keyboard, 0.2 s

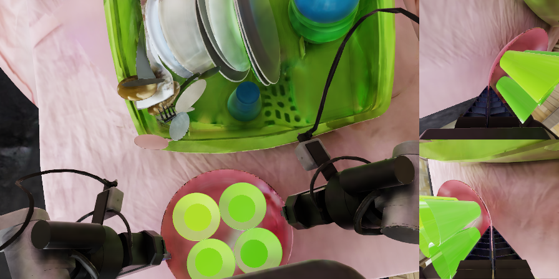R 134 903 40, -48 88 0, 84 46 29, 5. L -76 903 -36, 52 85 2, 82 -50 28, 4. Camera 974, 0 98 18, 100 0 0

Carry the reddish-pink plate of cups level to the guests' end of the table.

R> a28 s3 x5 L> a29 s2 x4
